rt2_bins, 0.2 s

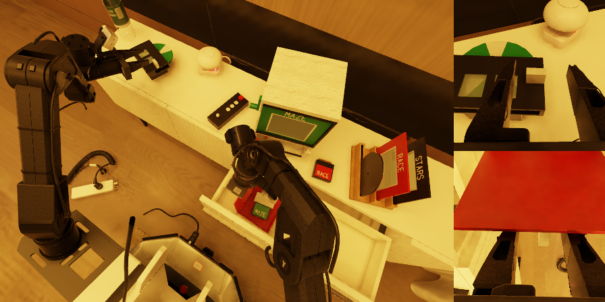R 338 14 288, 1 4 -100, -100 1 -1, 34. L 491 494 399, 91 -33 -26, -35 -94 0, 44. Camera 183 -33 919, 32 21 -92, 54 -84 0

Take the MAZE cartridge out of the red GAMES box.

0 126 126 154 139 129 133 159 128 128 128 128 128 128 144
